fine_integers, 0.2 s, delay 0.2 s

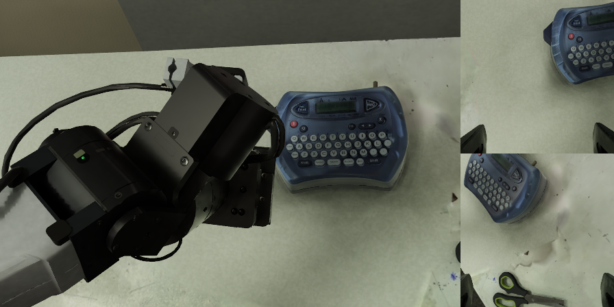R 339 -148 169, 10 53 -84, 71 -62 -32, 91. L 241 140 156, 55 -1 -84, -9 -99 -4, 76. Camera -31 2 710, 45 20 -87, 9 -98 -18
33873,-14832,16868,-24325,-9879,-4137,9067,24055,14044,15602,-29904,1560,-8939,7578

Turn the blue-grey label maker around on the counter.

37916,-4600,11388,-18851,-13996,-3332,8994,24504,5585,9135,-29085,-354,-11355,7620
